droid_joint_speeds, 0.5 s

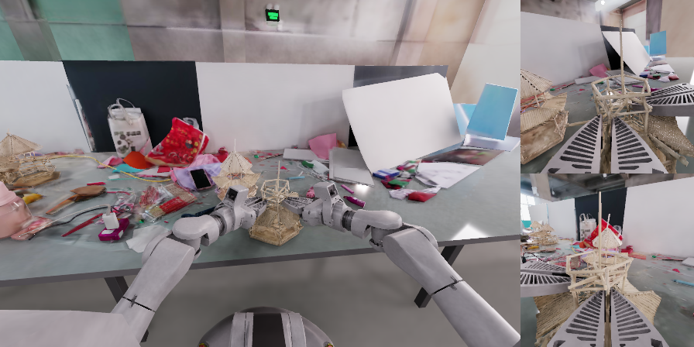R joints -83 -28 -9 -109 21 -28 26, 389 -68 140, 74 62 -26, 65 -76 1, 7. L joints 86 15 14 -115 -4 32 -19, 385 14 141, 81 -53 -25, -57 -82 -10, 14. Base. Camera -245 26 583, 89 0 -46, 0 -100 0

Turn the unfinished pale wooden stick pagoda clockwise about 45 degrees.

[-0.22, 0.28, -0.10, -0.35, -0.17, -0.20, -0.61, 0.98, -0.32, 0.22, -0.04, 0.47, -0.18, -0.30, -0.56, 0.93, 0.000, 0.000, 0.000]
